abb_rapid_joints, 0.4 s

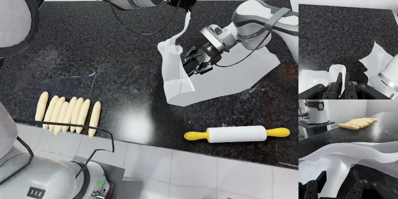R joints 155 -83 -122 -70 -3 98 -117, 547 15 56, -60 70 -39, 76 65 0, 56. L joints 2 27 -22 -103 -10 157 -3, 727 45 233, 39 -36 -85, -16 -93 32, 9. Camera 78 -15 717, 39 22 -89, 24 -96 -13
T_ROB_R: MoveAbsJ [155.5,-83.5,-122.2,-69.5,-2.8,98.2,-116.9], vmax, fine, tool0;
T_ROB_R: g_MoveTo 56.3;
T_ROB_L: MoveAbsJ [2.1,27.5,-22.3,-103.0,-10.0,157.1,-2.6], vmax, fine, tool0;
T_ROB_L: g_MoveTo 8.5;

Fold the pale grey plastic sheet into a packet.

T_ROB_R: MoveAbsJ [156.0,-83.6,-122.1,-69.0,-2.5,98.1,-116.3], vmax, fine, tool0;
T_ROB_R: g_MoveTo 55.8;
T_ROB_L: MoveAbsJ [2.1,26.8,-22.2,-103.8,-9.2,157.2,-3.5], vmax, fine, tool0;
T_ROB_L: g_MoveTo 0.1;
